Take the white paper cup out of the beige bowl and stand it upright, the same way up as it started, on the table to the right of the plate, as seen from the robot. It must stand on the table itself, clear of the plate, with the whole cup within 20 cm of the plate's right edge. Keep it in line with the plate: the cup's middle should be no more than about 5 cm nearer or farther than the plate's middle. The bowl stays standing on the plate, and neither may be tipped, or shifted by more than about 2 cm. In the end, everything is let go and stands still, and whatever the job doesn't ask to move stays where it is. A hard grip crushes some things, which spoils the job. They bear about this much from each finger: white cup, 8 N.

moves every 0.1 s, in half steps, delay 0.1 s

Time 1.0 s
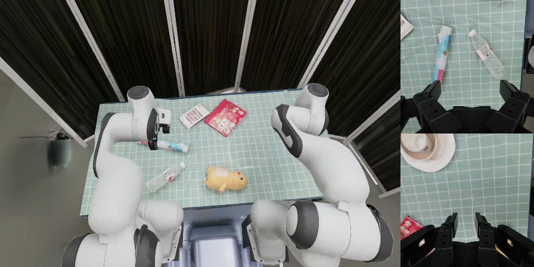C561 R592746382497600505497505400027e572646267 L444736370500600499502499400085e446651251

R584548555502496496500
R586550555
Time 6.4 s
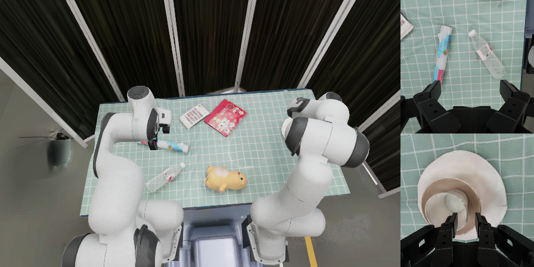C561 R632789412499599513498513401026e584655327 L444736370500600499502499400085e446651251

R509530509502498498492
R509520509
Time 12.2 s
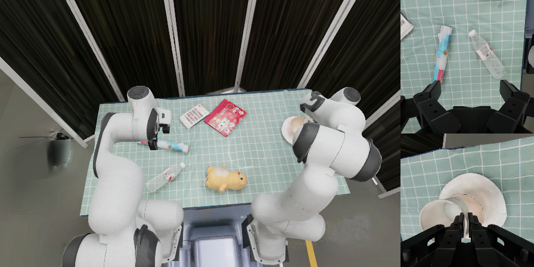C561 R644772413501598522497522402007e587651317 L444736370500600499502499400085e446651251

R608534533490496501500
R602542534490496501500
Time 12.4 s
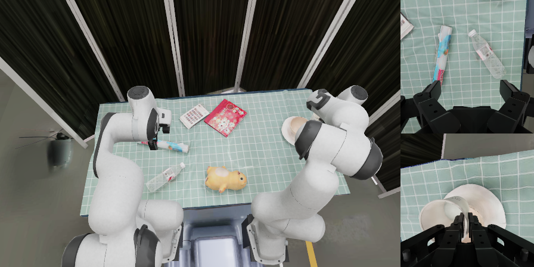C561 R651772414501598520497520402007e589653320 L444736370500600499502499400085e446651251

R593558536492496501500
R587574535494496502500
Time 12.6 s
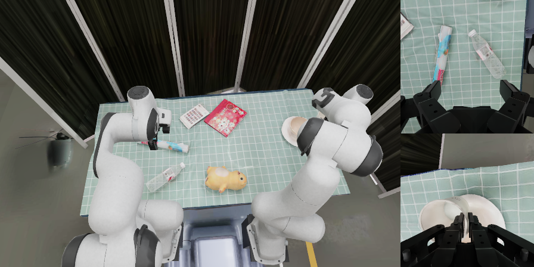C561 R658774415501598518497518402007e592656324 L444736370500600499502499400085e446651251

R578582532494494502500
R560592529496496504500
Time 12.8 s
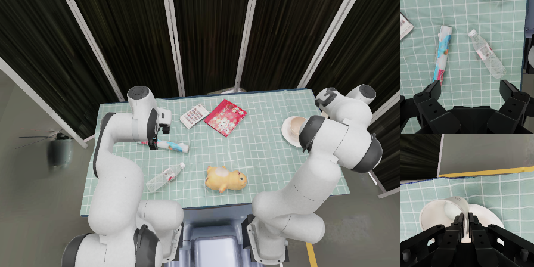C561 R664778416502599517497517401007e595659327 L444736370500600499502499400085e446651251

R546600528498496504500
R530592528
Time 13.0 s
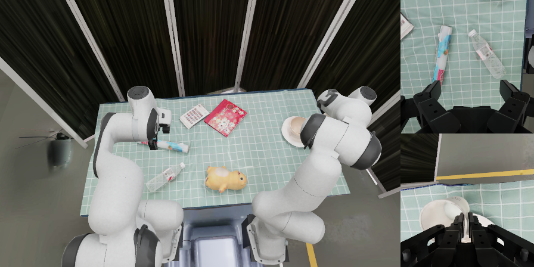C561 R668784416502599515498515401007e598662331 L444736370500600499502499400085e446651251

R522580530504496504500
R516562529506498504500
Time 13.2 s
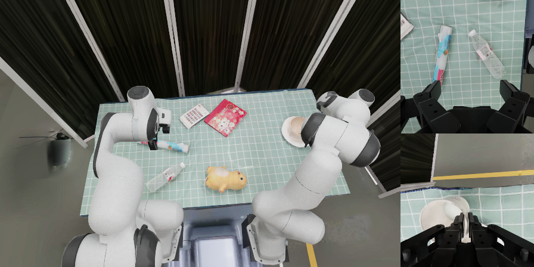C561 R669790416502599513498513401007e600666334 L444736370500600499502499400085e446651251

R514546527506498502500
R512534523506498502500
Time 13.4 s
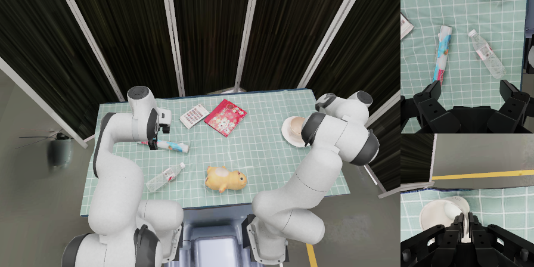C561 R669793416501599513498513401007e602668336 L444736370500600499502499400085e446651251

R510526521506498502500
R510522521506498502521
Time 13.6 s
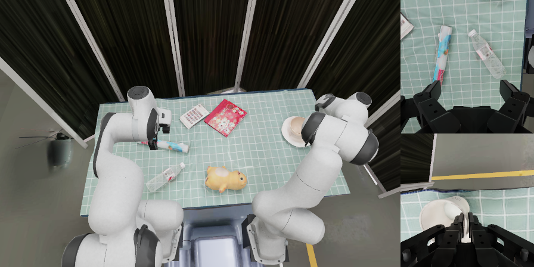C561 R670795416501599513498513401007e602669336 L444736370500600499502499400085e446651251

R510518521506498502521
R510518521506498502517
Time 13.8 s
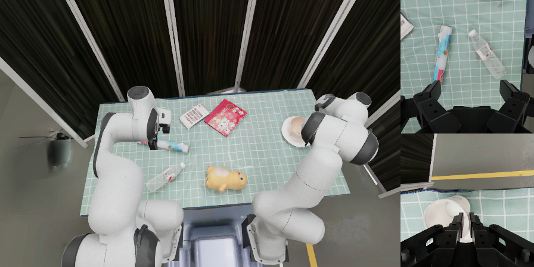C561 R670795416501599513499513401015e602669336 L444736370500600499502499400085e446651251

R510518521506498502508
R510518521506498502500
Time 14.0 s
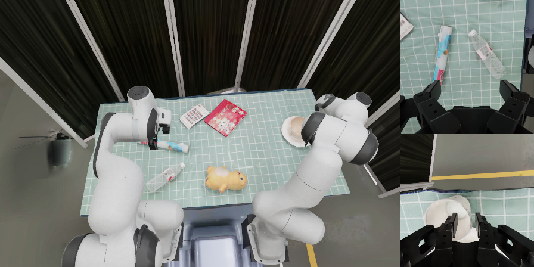C561 R670795416501599513499513401028e602669336 L444736370500600499502499400085e446651251

R509518517
R507514513
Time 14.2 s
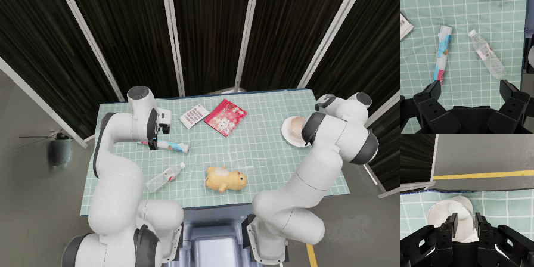C561 R670796417501599514499514401028e603670337 L444736370500600499502499400085e446651251

R503508508
R502502504
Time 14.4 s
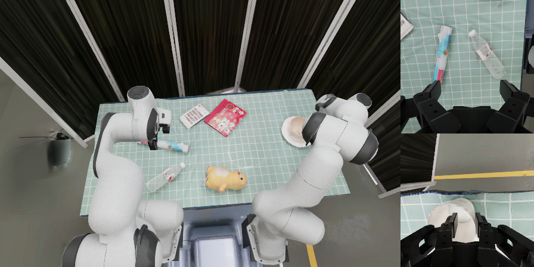C561 R671797418500599515499515401028e604671338 L444736370500600499502499400085e446651251

hold
R498494500
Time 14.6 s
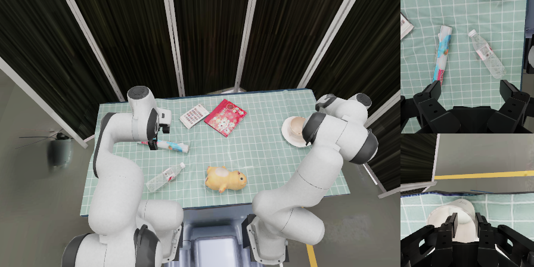C561 R671798419500599515499515401028e604672338 L444736370500600499502499400085e446651251

R498482496
R497470492
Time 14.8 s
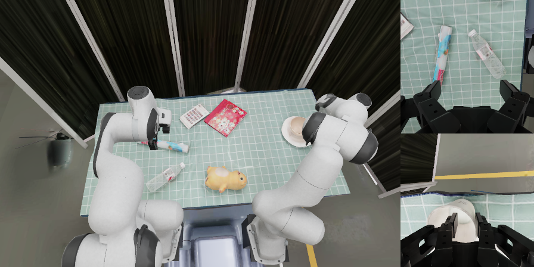C561 R671798419500599515499515401028e604672338 L444736370500600499502499400085e446651251

R495440486
R494412479
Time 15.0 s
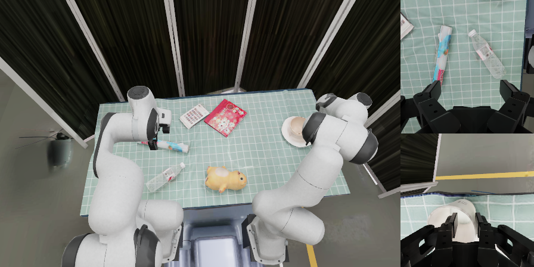C561 R672796420501599516500516401028e604671338 L444736370500600499502499400085e446651251

R492392471498502502540
R489382463496502504540
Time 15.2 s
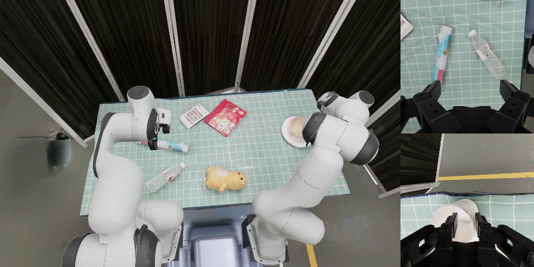C561 R672791421501598518500518402029e603669336 L444736370500600499502499400085e446651251

R487398457494500502540
R483418457492500501540
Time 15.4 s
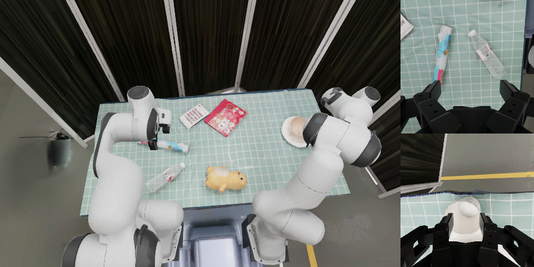C561 R673783421500598519499519402044e602666333 L444736370500600499502499400085e446651251

R481452458492502501536
R481478460492502501527
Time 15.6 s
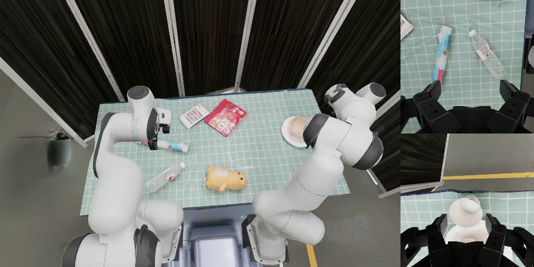C561 R673777420500598519500519402062e601663331 L444736370500600499502499400085e446651251

R483494463490502501518
R485500465490502501510
